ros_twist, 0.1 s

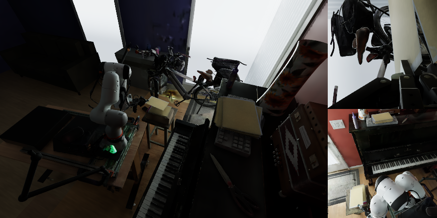R 536 -75 84, 60 -78 -21, -11 17 -98, 4. Camera -556 -518 1102, 69 17 -70, 23 -97 0

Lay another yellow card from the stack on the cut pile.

twist: {linear: {x: 0.013, y: -0.014, z: 0.046}, angular: {x: -0.04, y: -0.01, z: -0.01}}
gripper: {position: 0.000}
